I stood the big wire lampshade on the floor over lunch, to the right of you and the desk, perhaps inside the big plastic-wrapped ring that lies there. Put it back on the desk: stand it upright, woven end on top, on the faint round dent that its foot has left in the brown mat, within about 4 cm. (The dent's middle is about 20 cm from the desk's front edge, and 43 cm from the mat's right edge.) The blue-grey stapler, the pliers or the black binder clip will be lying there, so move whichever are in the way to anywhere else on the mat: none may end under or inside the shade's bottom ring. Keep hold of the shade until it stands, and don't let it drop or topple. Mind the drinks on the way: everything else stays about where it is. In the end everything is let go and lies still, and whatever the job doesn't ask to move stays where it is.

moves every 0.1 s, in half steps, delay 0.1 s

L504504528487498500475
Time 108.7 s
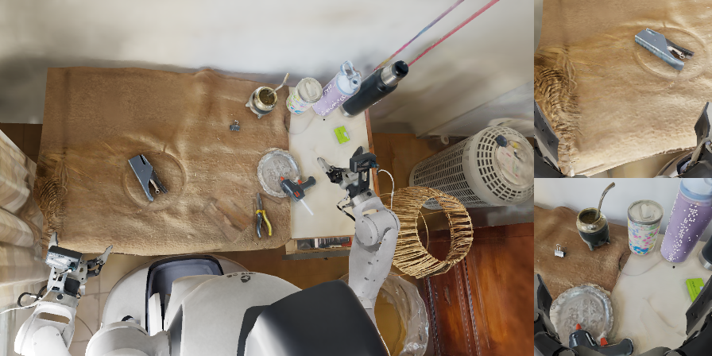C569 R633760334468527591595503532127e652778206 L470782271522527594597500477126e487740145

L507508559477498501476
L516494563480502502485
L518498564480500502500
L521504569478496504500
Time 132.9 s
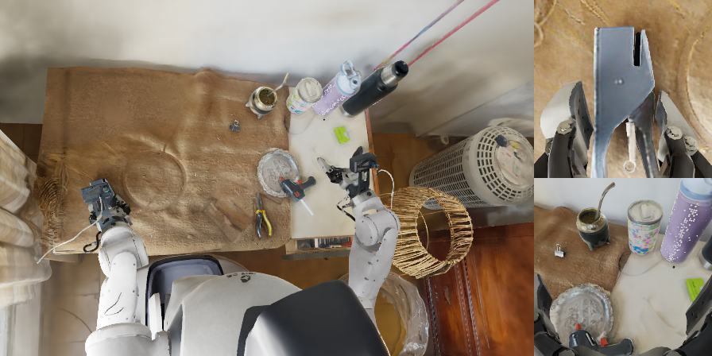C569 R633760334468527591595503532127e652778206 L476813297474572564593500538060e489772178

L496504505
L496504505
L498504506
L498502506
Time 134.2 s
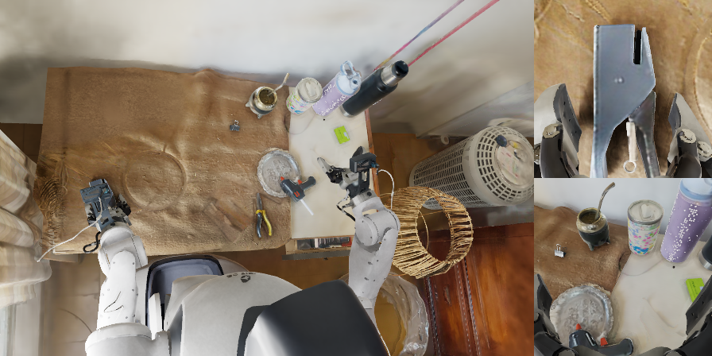C569 R633760334468527591595503532127e652778206 L476816297473571565593501538084e489772178

hold
hold
L499454498502502499500
L499410496502504499500
L489398488512516502500
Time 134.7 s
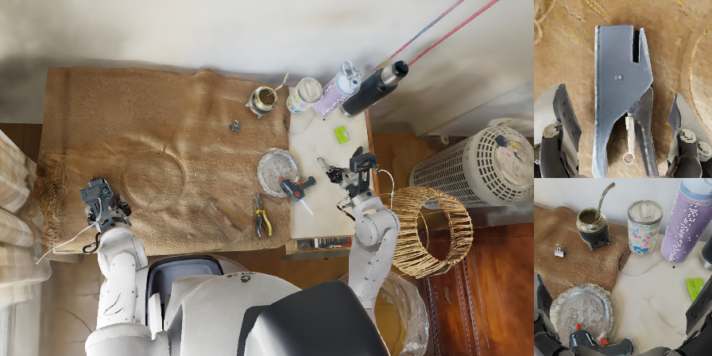C569 R633760334468527591595503532127e652778206 L476811296474571565593500537084e488770176

L486412477518528501500
L477442459516528503500
L477456459518528503500
L477466458516530503500
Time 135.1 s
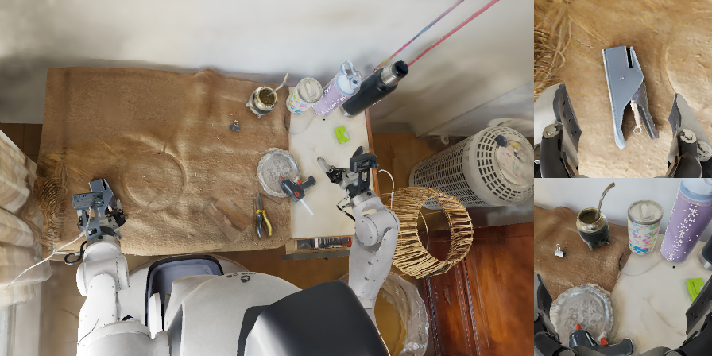C569 R633760334468527591595503532127e652778206 L475795292489563577598495518084e482763166

L475468457516528503500
L473468458516528503500
L475472457516530503500
L475472457515528505500
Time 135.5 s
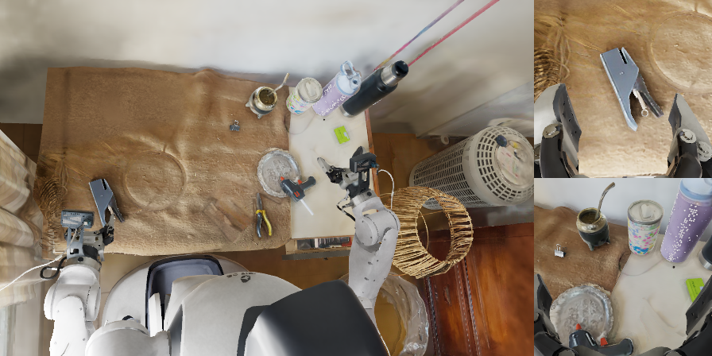C569 R633760334468527591595503532127e652778206 L473787284508551586600494494084e478749153

L475474457514528502500
L477472459514528502500
L475474459514528502500
L479472460516530501500
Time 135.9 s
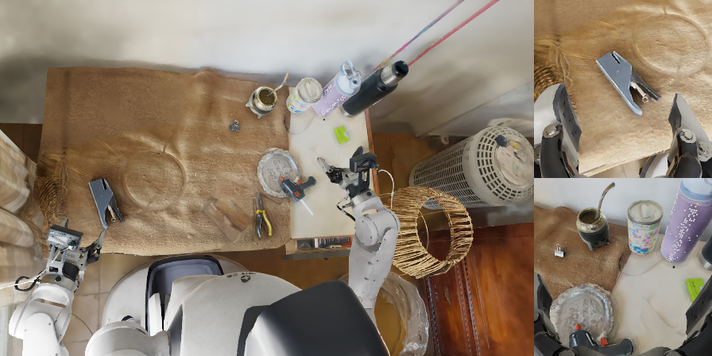C569 R633760334468527591595503532127e652778206 L470781276528541587596496471084e474739148

L478472462516528503500
L482486478508514502500
L489498495e487490500
Le489492501
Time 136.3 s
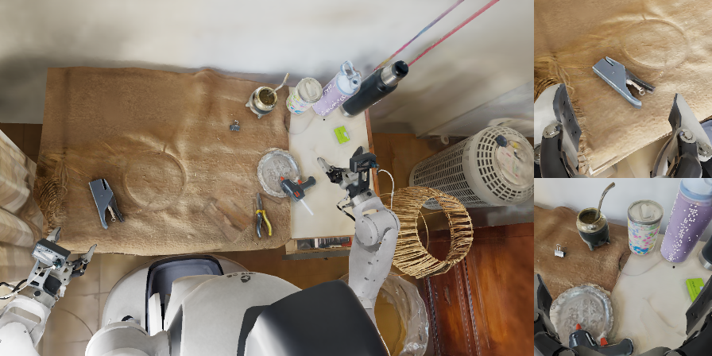C569 R633760334468527591595503532127e652778206 L467777270540533585590500457084e472735147

hold
hold
hold
R499500502e506498502
R502502507496500501500e520490508
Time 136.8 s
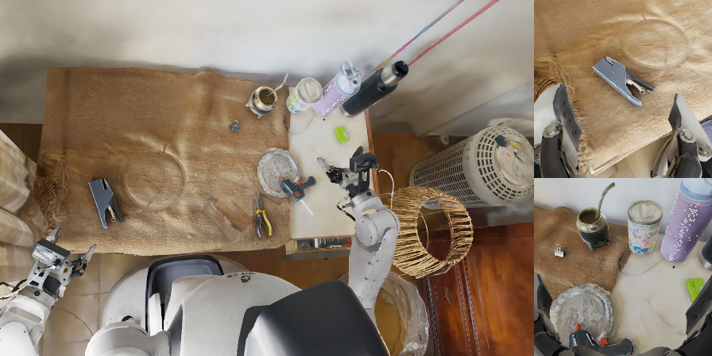C569 R633759334468527591595502532127e652777206 L467777270540533585590500457084e471734147

R505506512488500498500e538478518
R509510517482502497500e556466528
R513510521478504495500e569450534
R521516521473506494500e578436538
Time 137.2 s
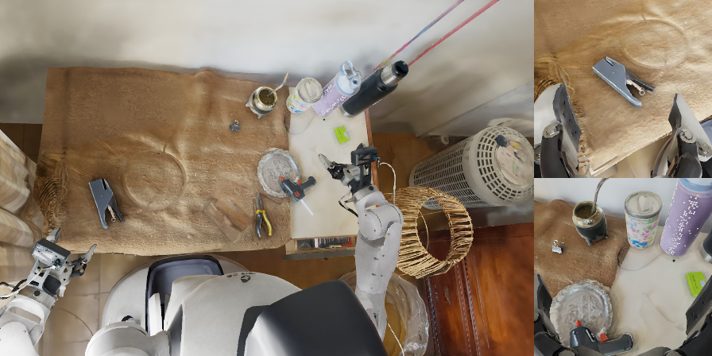C569 R635761337470536588595506530127e661772210 L467777270540533585590500457084e471734147

R530518518469510493500e580422541
R542520513466514489500e577408542
R553518506464518487500e571394541
R567512500463524485500e564384538
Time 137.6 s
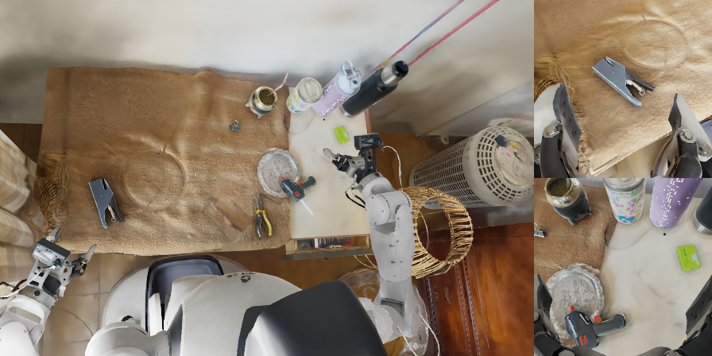C569 R641765339479557580598507520127e676755218 L467777270540533585590500457084e471734147

R576506490463528485500e552378535
R582494483467532484500e537378528
R584486478469536484500e527382523
R582478473473536486500e516388517
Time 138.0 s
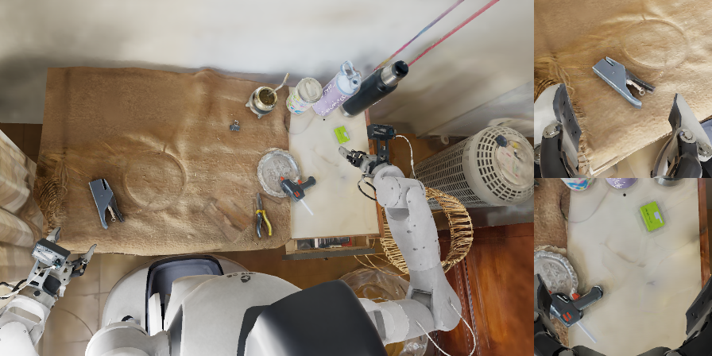C569 R657766337501577564600501497127e686731224 L467777270540533585590500457084e471734147

R575472473479532485500e507400511
R558474476485528489500e500418508
R546478479490522493500e497440503
R529482488494514494500e498466501
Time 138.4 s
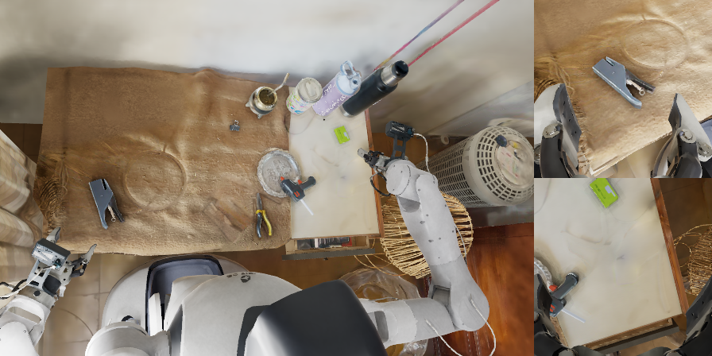C569 R670761331520584550597491476127e687713227 L467777270540533585590500457084e471734147

R512492493497506497500e499486502
hold
hold
hold
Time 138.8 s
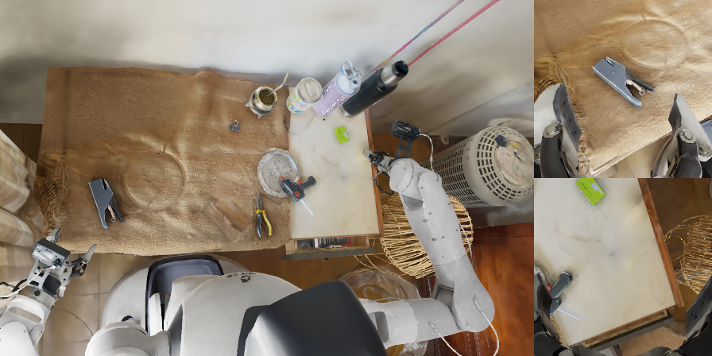C569 R673759330524585547595489472127e687709227 L467777270540533585590500457084e471734147

hold
R502502501e500498500
R508506500e500498500
R518512501499504502500e501500498
R530518503499508502500e501500498
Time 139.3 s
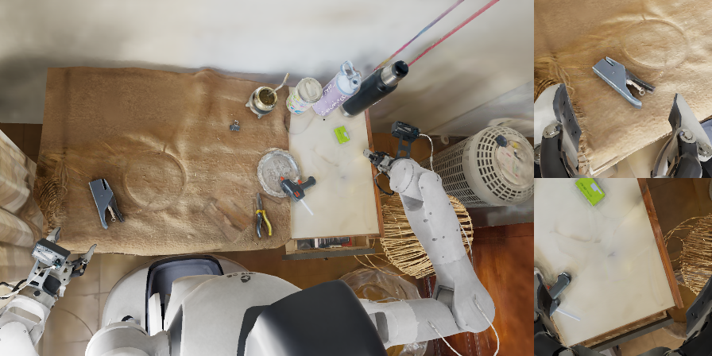C569 R673760330524585547595489472127e687709227 L467777270540533585590500457084e471734147

R541524502499510502500e501498496
R551530499499512502500e500498494
R561534498499516502500e500498492
R571538494499518504500e501500490
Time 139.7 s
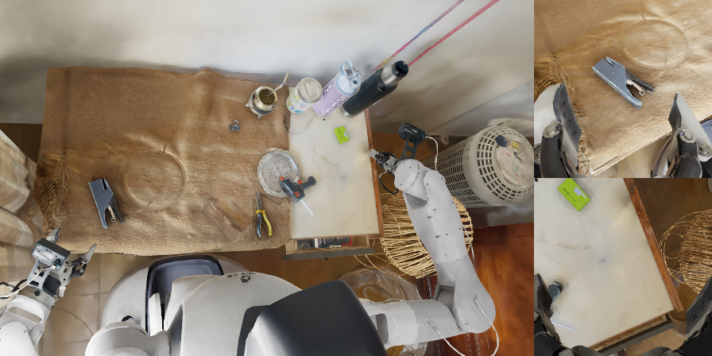C569 R682765330526585545593491464127e687709226 L467777270540533585590500457084e471734147

R581542489501518504500e502500488
R591544484501520502500e502500486
R599546476502524501500e502500486
R606548469502526501500e502500486
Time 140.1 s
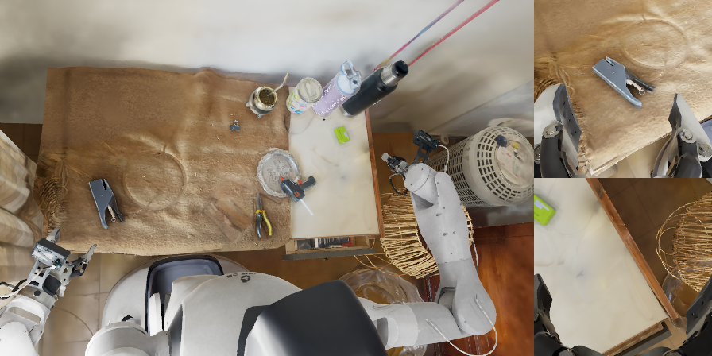C569 R698774328529586543588494452127e688709224 L467777270540533585590500457084e471734147

R613550459502528499500e500502485
R620550451503530497500e501504484
R622550441503530497500e501504484
R625546434503530497500e501504482
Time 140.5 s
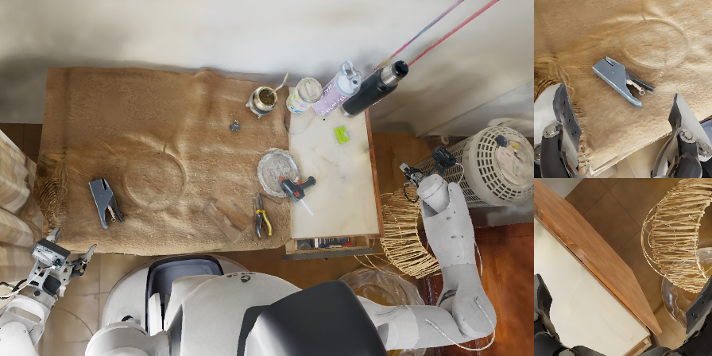C569 R721784320538584539577495436127e688709220 L467777270540533585590500457084e471734147

R626542421504532493500e501506482
R625540413505532491500e502508480
R621538405503532490500e501508482
R616534400504532489500e501510484
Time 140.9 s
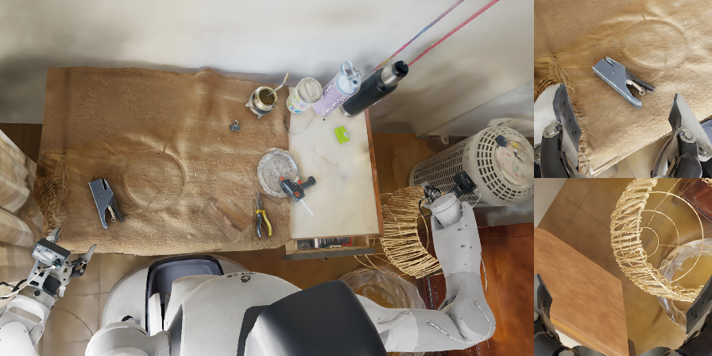C569 R746793305550581532560495420127e688711217 L467777270540533585590500457084e471734147

R611528398504530489500e501510484
R602524393502528488500e501510484
R595518393500526485500e501510484
R584516396500524485500e500510485
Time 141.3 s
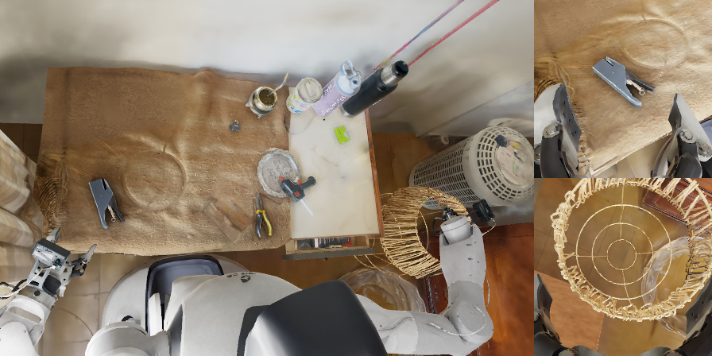C569 R768798284562575523542493409127e688713214 L467777270540533585590500457084e471734147

R573512403500522487500e500510487
R563508409500518487500e500510487
R554504418500516487500e500508487
R542502429499514489500e499508491
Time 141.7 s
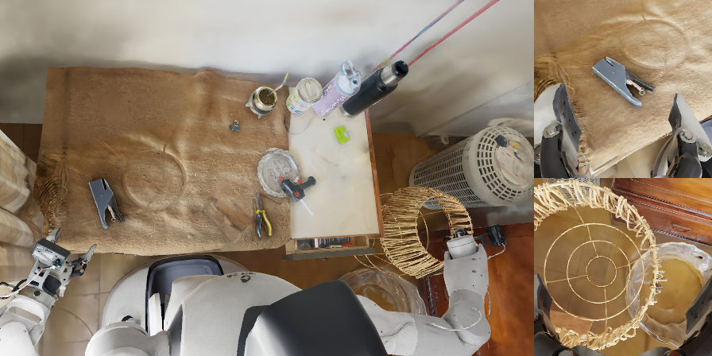C569 R783800265572568513527490404127e688714211 L467777270540533585590500457084e471734147

R533502445500510492500e500506494
R523500459499508496500e499506496
R514500475499506498500e499504498
R505500491e500502500
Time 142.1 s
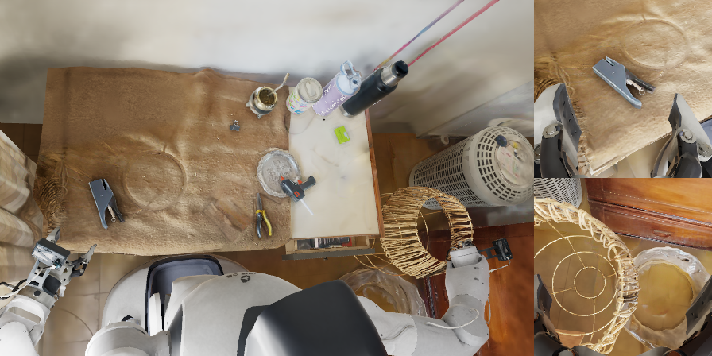C569 R789800255576565508520488403127e688716210 L467777270540533585590500457084e471734147

hold
hold
hold
hold
R497530503500498500460
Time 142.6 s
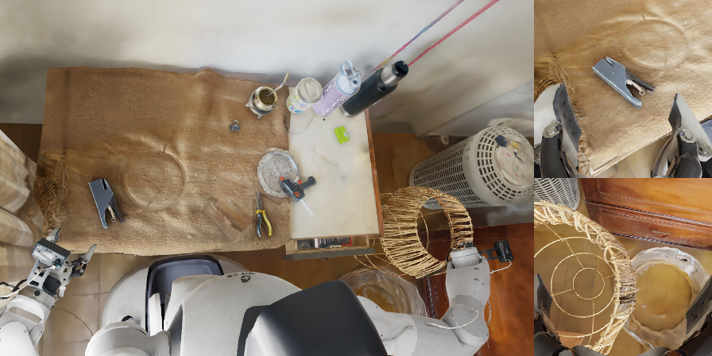C569 R789800255576564507519488403127e688716210 L467777270540533585590500457084e471734147

R494560505500496500460
R491572503498494499460
R496564499496496499461
R499556496496496499473
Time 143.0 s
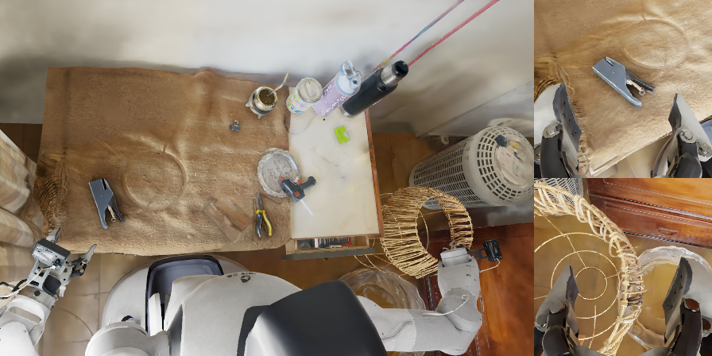C569 R788811256576564510521490403075e688720216 L467777270540533585590500457084e471734147

R500546494496496499488
R500534492
R502526494
R504522495
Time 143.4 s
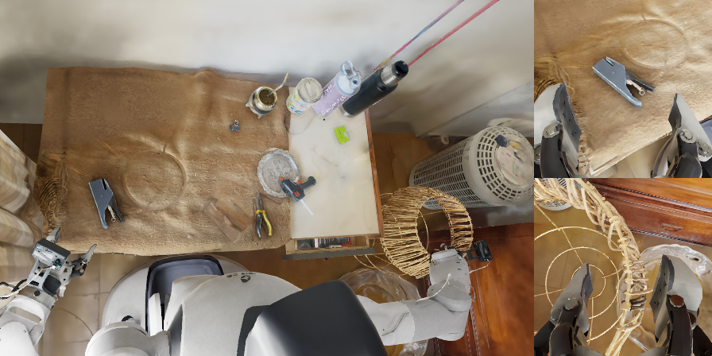C569 R787820256576564510523489403056e687725223 L467777270540533585590500457084e471734147

R504518495
R504514495
R501514496
R501514496
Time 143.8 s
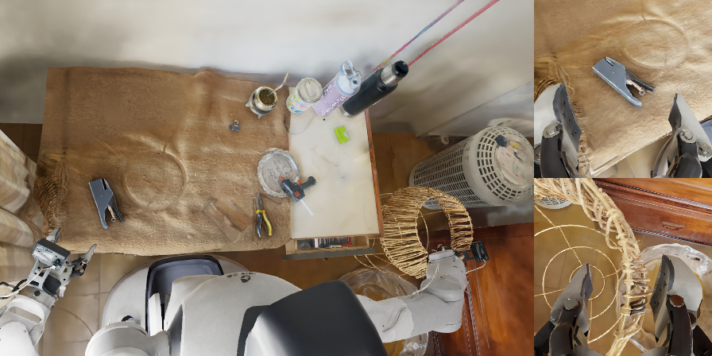C569 R788823255576564510523488403056e687728227 L467777270540533585590500457084e471734147

R501516496
R501512498
R501504498
hold
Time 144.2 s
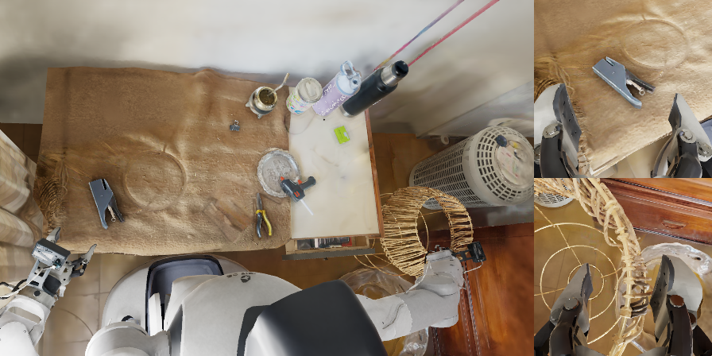C569 R788826255576564510523488403056e686730229 L467777270540533585590500457084e471734147

hold
hold
R502500501500500500460
R502500501500500500460
R500502500500500500460
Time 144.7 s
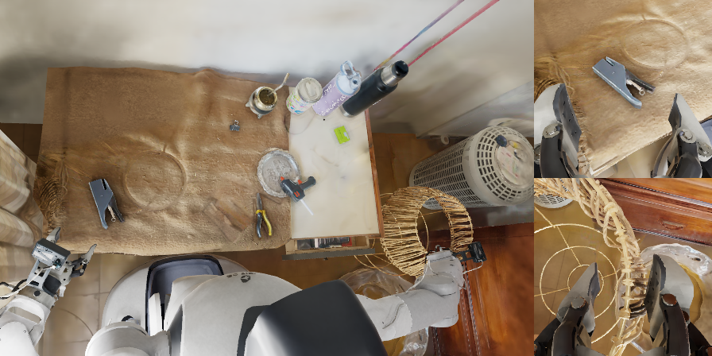C569 R788826255576564510523488403033e686730229 L467777270540533585590500457084e471734147

R498502499500500500477
R498502499500500500492
hold
hold
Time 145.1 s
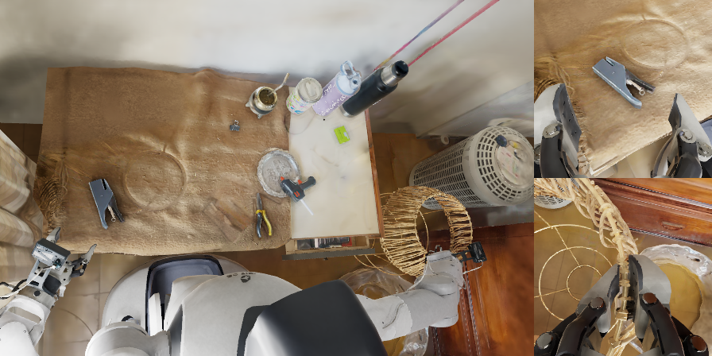C569 R788826254577564510523488403005e686730229 L467777270540533585590500457084e471734147

hold
R496494499
R492488498500504500497
R483490495502512501497
R475492492502518499497
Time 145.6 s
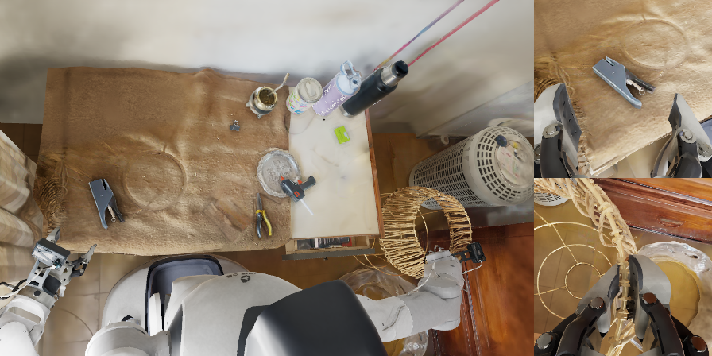C569 R786825253576564508521487403005e686728227 L467777270540533585590500457084e471734147

R471494491502520499497
R470494495502520499497
R471498491502518501497
R476500491502516501497
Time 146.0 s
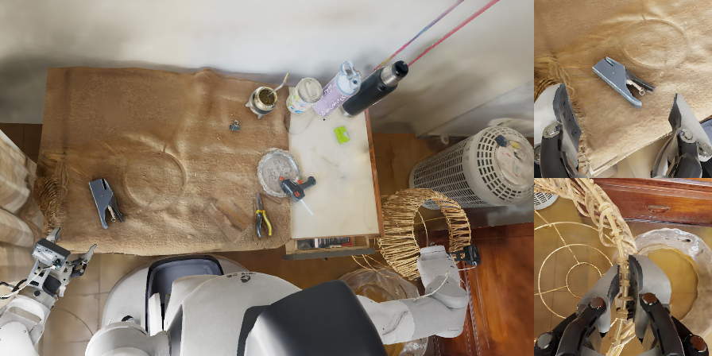C569 R780825251577564496507487401005e687725224 L467777270540533585590500457084e471734147

R482500490502512501497
R485502493502508499497
R488502492502506499497
R490502493500504500497
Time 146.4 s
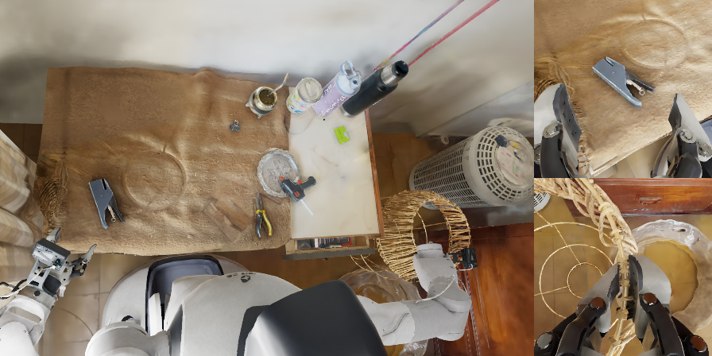C569 R777825248577564491498488401005e688724222 L467777270540533585590500457084e471734147

R488504490499506502497
R488504490502506501497
R488504492502506501497
R492504498
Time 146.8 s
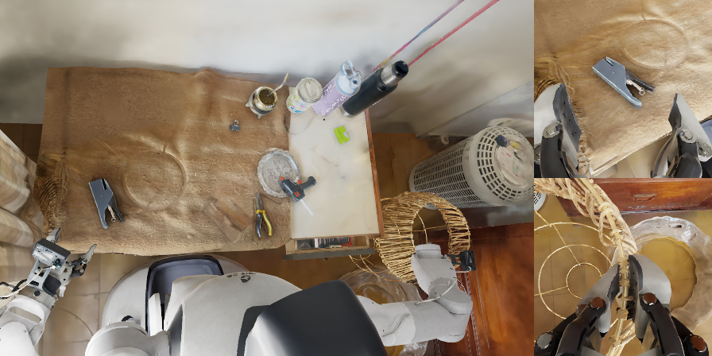C569 R775825246576563488494488401005e688723222 L467777270540533585590500457084e471734147

R496504501
R497504503
R497502503
R497502503
R497504503
R497504503
R497502503
R498502501
R498502501
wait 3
R503504503498494501540
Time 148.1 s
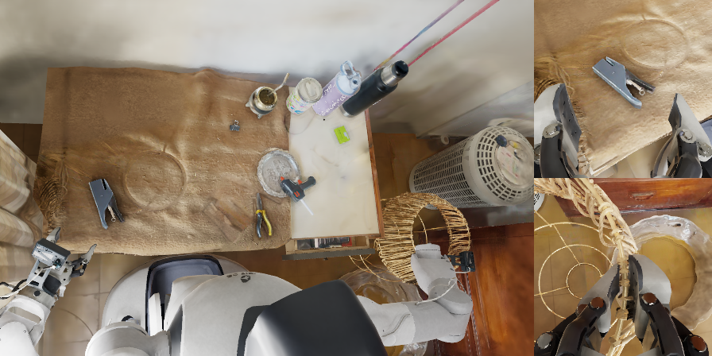C569 R775825245576563487493488401005e688724222 L467777270540533585590500457084e471734147

R510506503496490501540
R531500501490482499536
R548498494484474497516
R538494491489484495505
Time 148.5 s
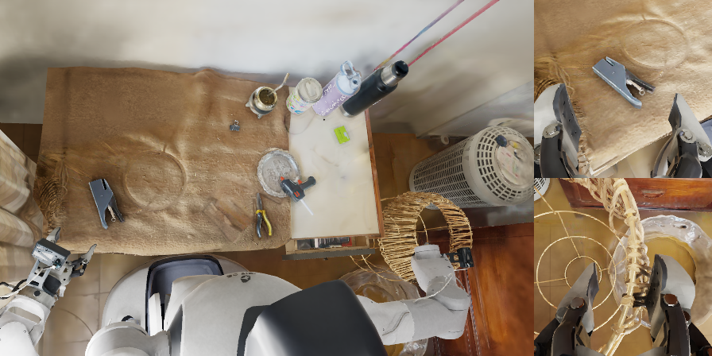C569 R776828248575566493505484401047e687725224 L467777270540533585590500457084e471734147

R532494491491488495500
R534496498490484497500
R537494495489482496500
R528490492493490496500
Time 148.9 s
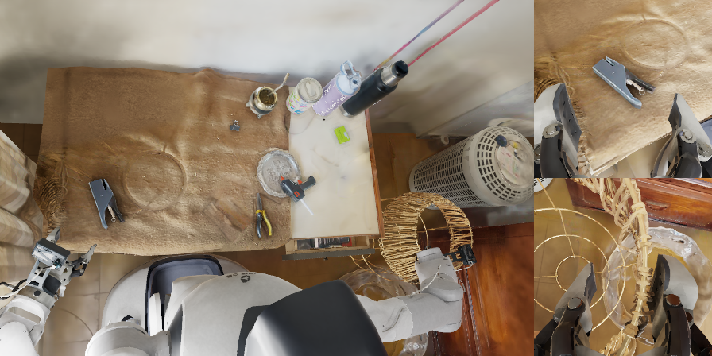C569 R781830249575566499517478404050e687728227 L467777270540533585590500457084e471734147

R524490491495492494500
R525494495495490496500
R527494494493490496500
R526490496493490496500
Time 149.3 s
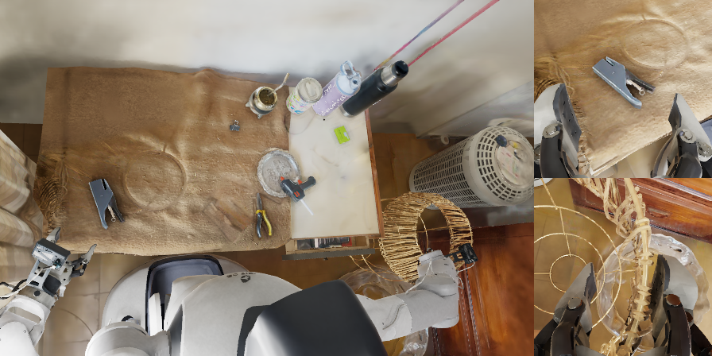C569 R784830249575566502524475406050e686730229 L467777270540533585590500457084e471734147

R525492495493490496500
R525490495495492496500
R519490493497496497500
R514488494
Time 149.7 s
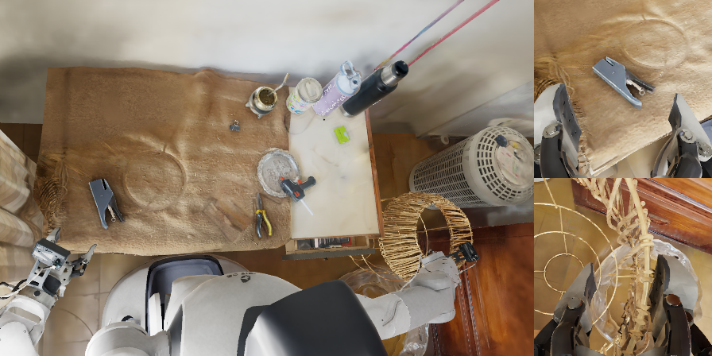C569 R786831249575566504530472409050e685733231 L467777270540533585590500457084e471734147

R510488495
R510490495
R510490495
R512488495
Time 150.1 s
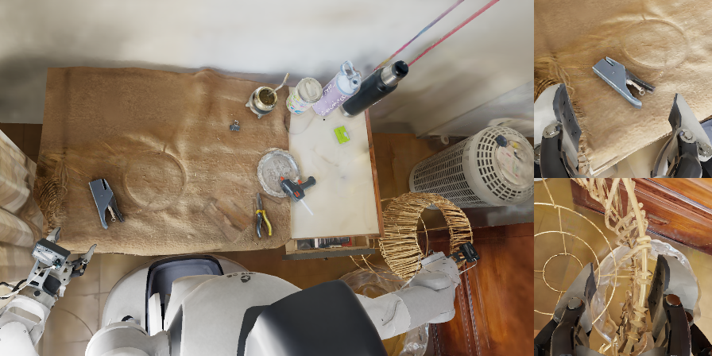C569 R786831249575566504530472409050e685733231 L467777270540533585590500457084e471734147

R509490497
R505494497
R502496499
hold
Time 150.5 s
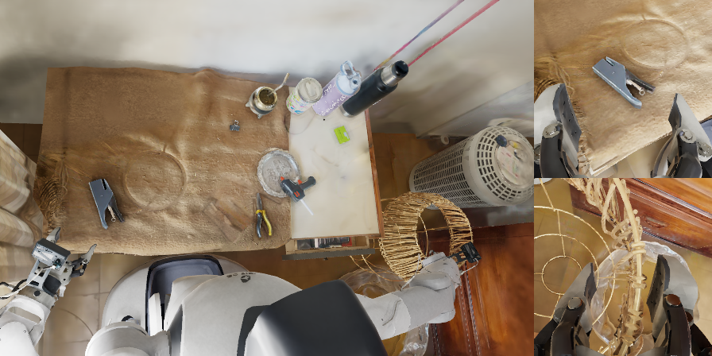C569 R787830249576565504530471409050e685733231 L467777270540533585590500457084e471734147

hold
hold
R507500498
R512498495
R514500496499500498500
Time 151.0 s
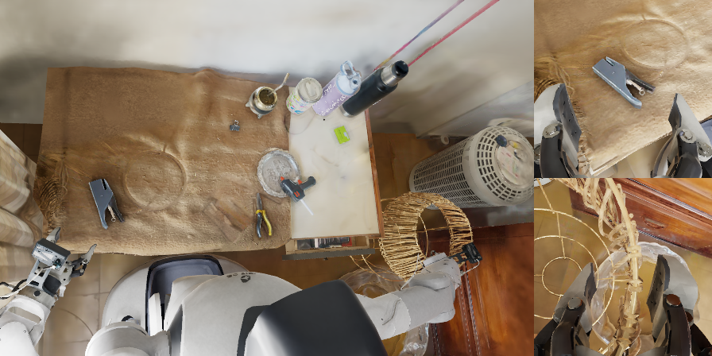C569 R789829248576565504530472409050e685734231 L467777270540533585590500457084e471734147

R514502496
R509504497
R506500495
hold
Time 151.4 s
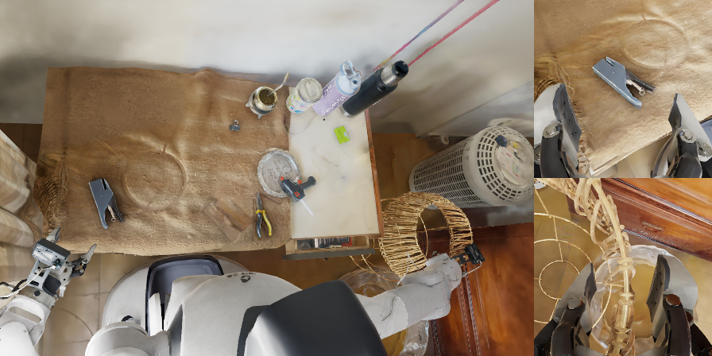C569 R791829248577564504529471409050e683737232 L467777270540533585590500457084e471734147

R498502501
R498502501
hold
hold
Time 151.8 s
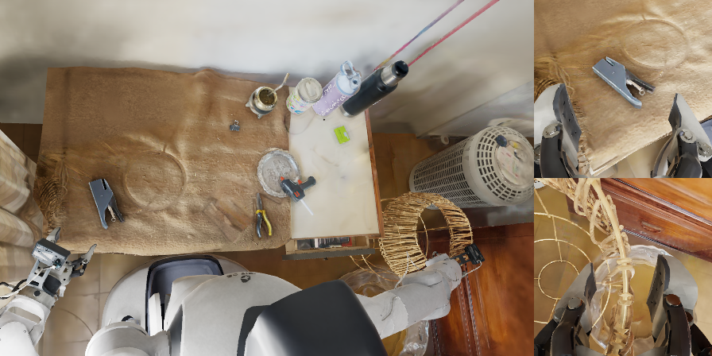C569 R791829248577564504529471409050e683737232 L467777270540533585590500457084e471734147

hold
R500502500500500500460
R500500500500500500460
R499500502500500500464
R498502501502500501484
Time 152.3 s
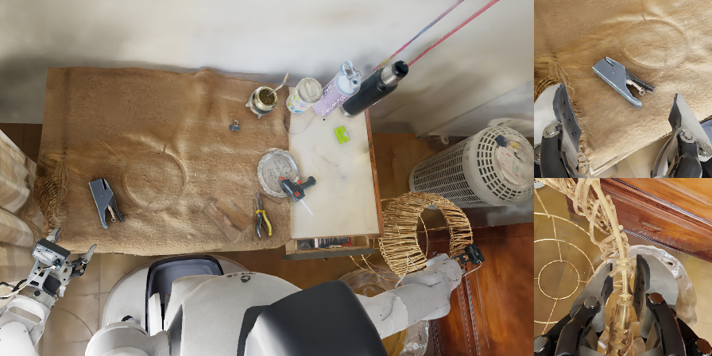C569 R791829247577564504529470409011e683737232 L467777270540533585590500457084e471734147

hold
hold
R499500504
hold
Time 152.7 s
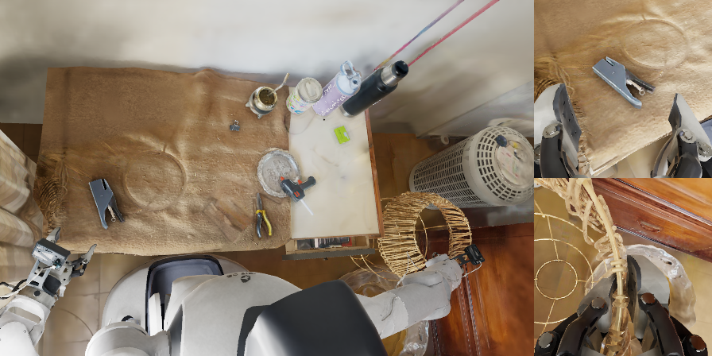C569 R791829247577564504529470409002e684737232 L467777270540533585590500457084e471734147

R500488506
R500476508
R501452509501500498499
R509426505
